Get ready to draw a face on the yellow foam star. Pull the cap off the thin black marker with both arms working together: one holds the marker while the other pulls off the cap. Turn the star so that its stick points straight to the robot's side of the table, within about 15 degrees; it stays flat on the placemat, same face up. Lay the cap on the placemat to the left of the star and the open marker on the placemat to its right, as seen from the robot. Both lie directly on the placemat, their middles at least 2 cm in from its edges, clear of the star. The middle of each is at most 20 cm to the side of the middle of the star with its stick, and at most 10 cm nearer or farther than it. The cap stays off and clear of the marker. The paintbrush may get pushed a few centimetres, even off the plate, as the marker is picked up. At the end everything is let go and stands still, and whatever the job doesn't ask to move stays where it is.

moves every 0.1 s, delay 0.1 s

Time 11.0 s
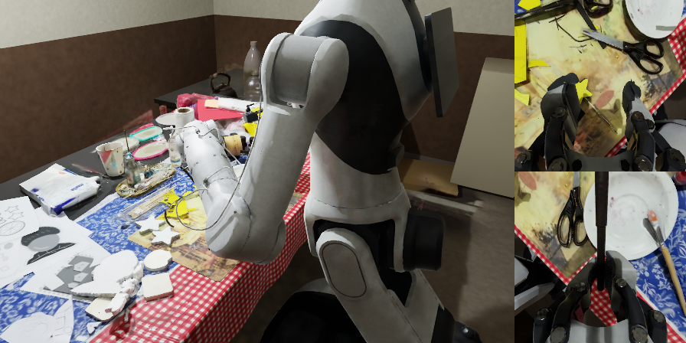C529 R507644530462587468480527594009e605580569 L472645486508579561588465533048e494602375

R487501468492511502492 L502493504504489492500
R491501472493508501492e498519489 L501495503503491494500
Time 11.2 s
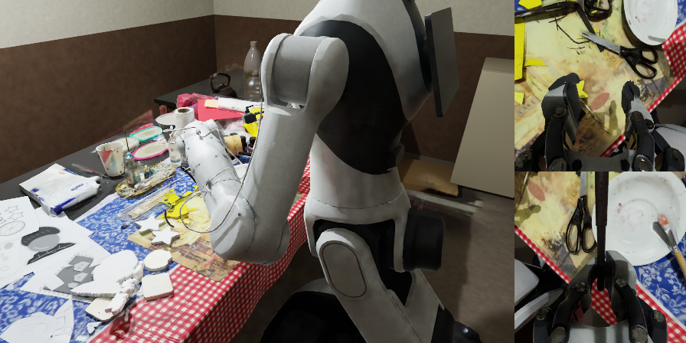C529 R504644524458585467488531594009e605583568 L472643487508577564583460538045e497603375

R492501472492508501492e498521487 L501495503504491493500
R487501470491512502492 L501493505505489491500
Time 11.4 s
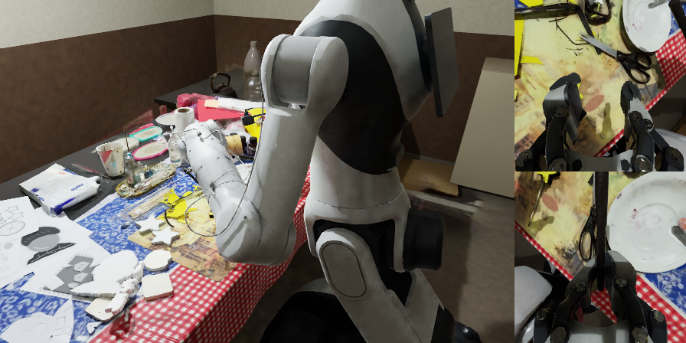C529 R503644519456583465494536593009e604587565 L473642488507574566579455542045e499604375

R490501473493509502492 L501496503503492494500
R491501472493509501492 L501495503503492494492
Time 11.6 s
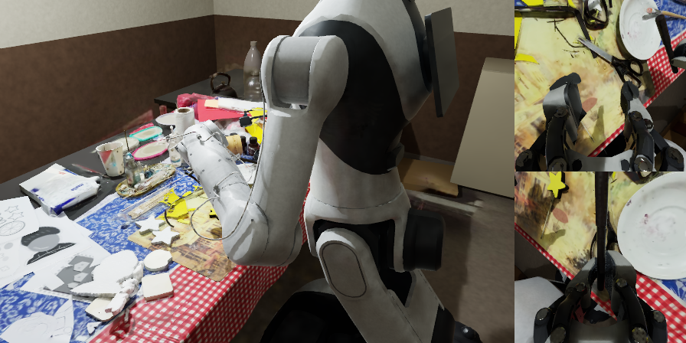C529 R501644513453580464500541591009e604591563 L473641489507572569574450545045e502604375

R488501469492512502492 L501493504504489492492
R491501472493508502492 L501495503503491493495
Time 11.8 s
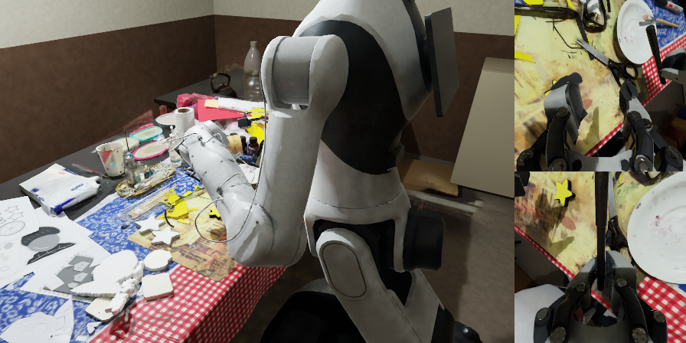C529 R498644508448578465508545589009e603594560 L473640490505570571567445549038e504605375

R492501473494507501492 L501495503503491493495
R490501475494510501492 L500495503503490493500
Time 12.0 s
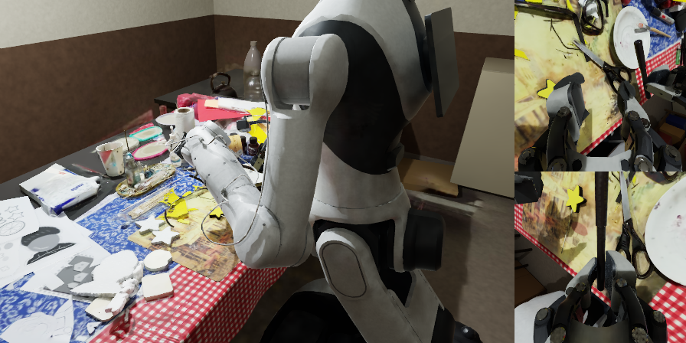C529 R497644504446577465513549586009e603598556 L473639490504568573562441552036e507606375

R491500472493509501492 L501495503503492494500
R496501483495504501492 L501497502502495497500
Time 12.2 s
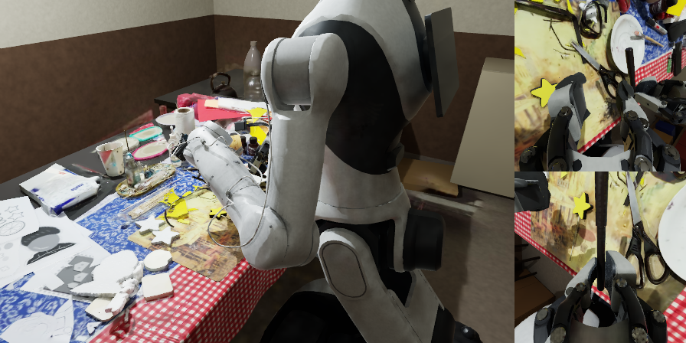C529 R495644499443575465519553583009e602601553 L474638491503566575556437554033e509607376

R496500486496503501492 L500498501502496497500
R495501488497505501492 L500498501502495496500
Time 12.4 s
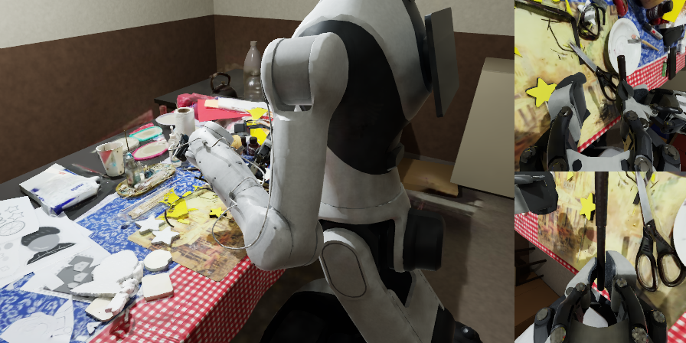C529 R494644496442573464520555581009e602603551 L474637491502565576553435554033e511607376

R495501487497505501492 L500498501502495497500
R497502488497504500492 L500498501501496497500
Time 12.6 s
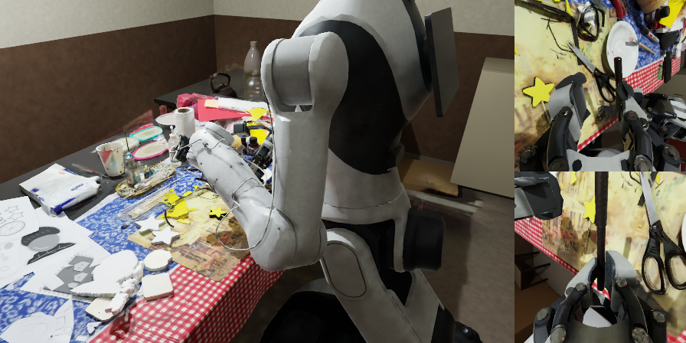C529 R493644494440572465522557579009e602604549 L474637492500564577550433555033e512607376

R497502491498503500492 L500498501501497497500
R497502492498502500492e501508486 L500498501501498498500
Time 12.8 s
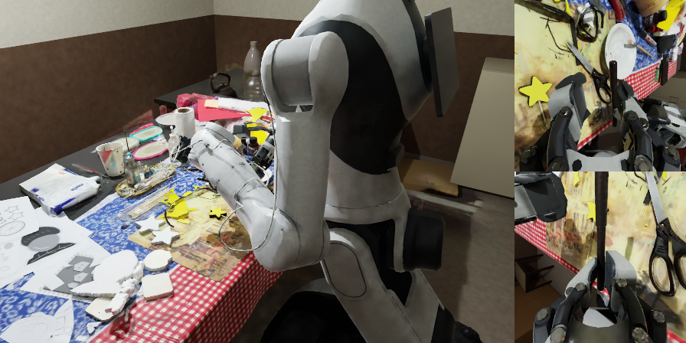C529 R492644492439572465524558578009e602606547 L474636492500564577547432556033e513608377

R497502493498503500492e502508485 L500499500501498498500
R497501493498503500492 L499499500501497498500
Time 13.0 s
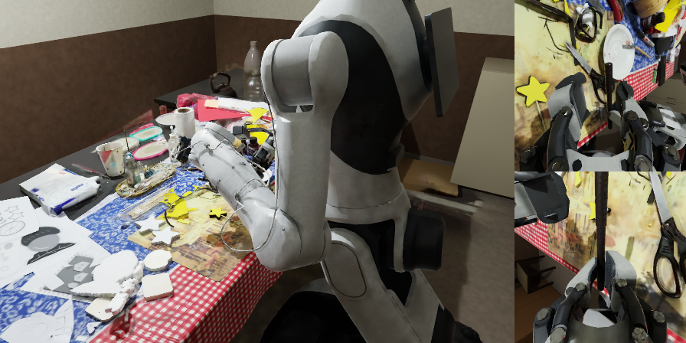C529 R492644490439571465525559576009e602607544 L474636492500563578546431556033e514608377

R498501494498503500492 L499499500501497499500
R499502496
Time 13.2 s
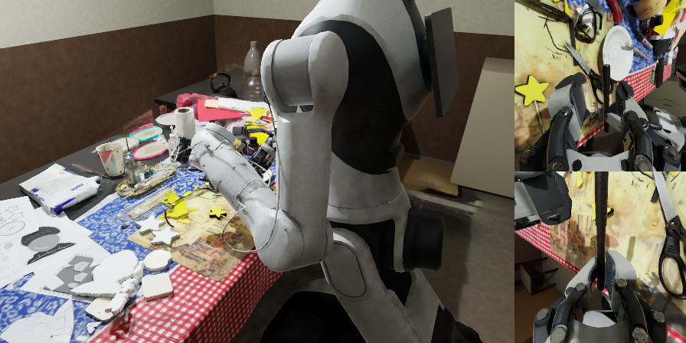C529 R491644489438571466527560575009e602608543 L474636492499562578544430556033e515608377

R500502498
hold
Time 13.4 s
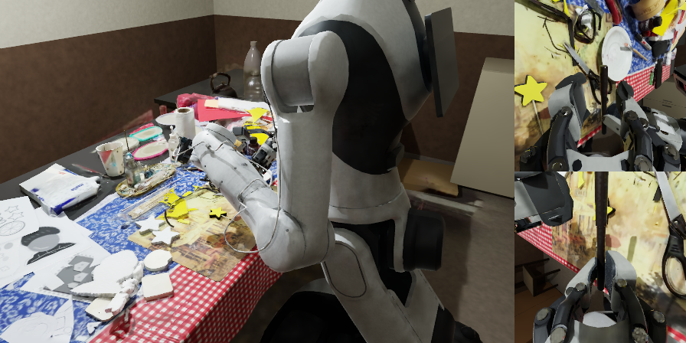C529 R491644489438571466527560575009e602608542 L474636492499562578544430556033e515608377

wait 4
L502505506500500500494
L504509510500500500494
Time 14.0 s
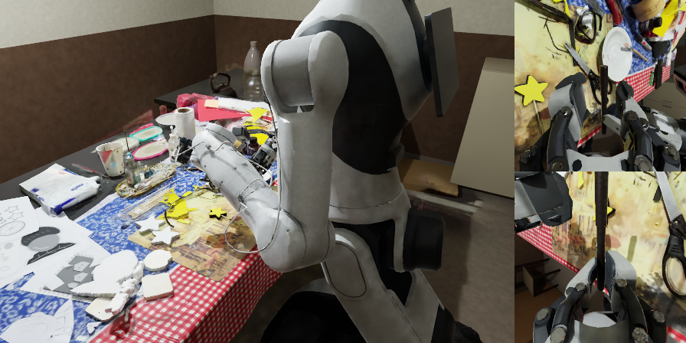C529 R491644489438571466527561575009e602608542 L473636493498562578544430557031e516608378

L506510511
L504505507
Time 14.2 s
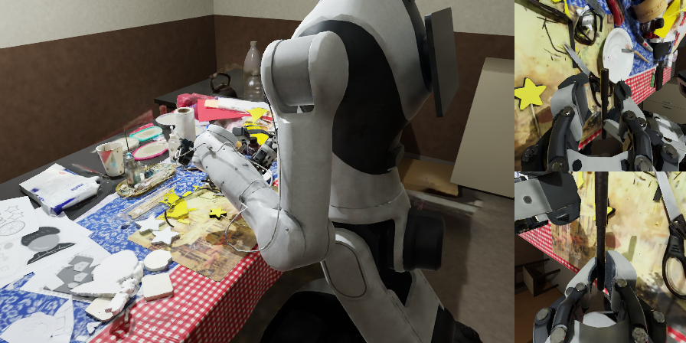C529 R491644489438571466527561575009e602608542 L474638495498562578543430557028e516609379

L503504506
L503505506
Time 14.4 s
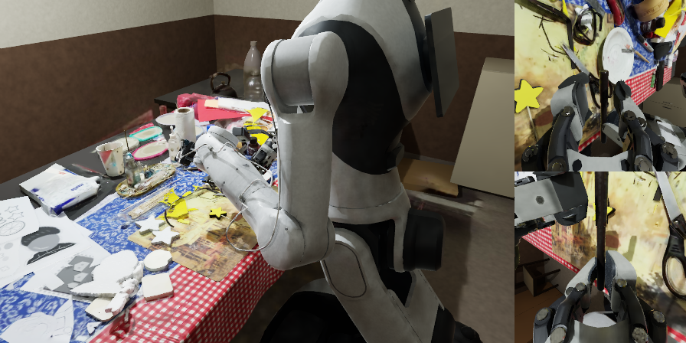C529 R491644489438571466527561575009e602608542 L475639496498562578543430557028e516609380

L504506506
L503505506
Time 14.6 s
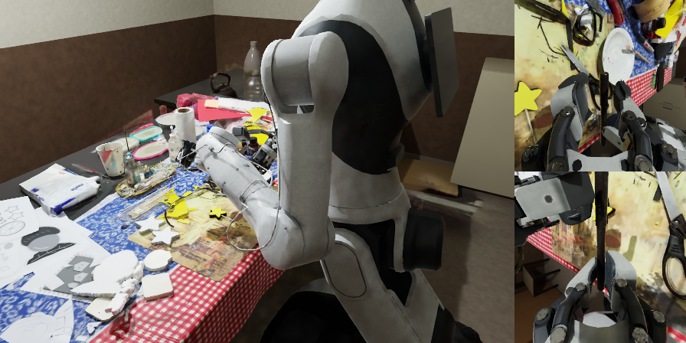C529 R491644489438571466527561575009e602608542 L475640497498562578543430557028e516609381

L503505506
L503504506
